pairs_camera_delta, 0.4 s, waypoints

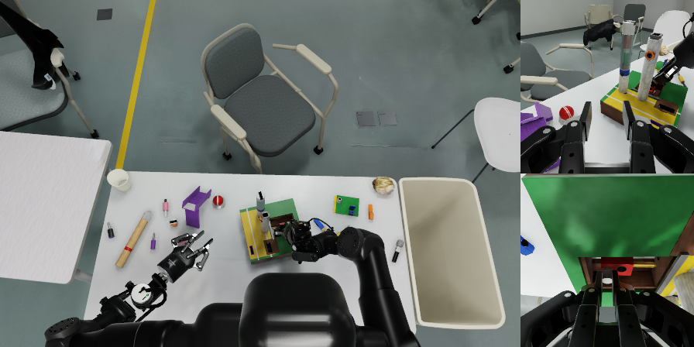R 105 188 1347, -10 -9 99, -98 20 -8, 14. L -179 210 1188, 64 -55 53, 75 61 -27, 38. Camera 1372, 0 -41 -91

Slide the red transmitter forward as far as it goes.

R: position x=+1 y=+7 z=+11 rotation rx=-0.4 ry=+0.0 rz=+0.6 grip=-14 | L: position x=+0 y=+0 z=+0 grip=+1
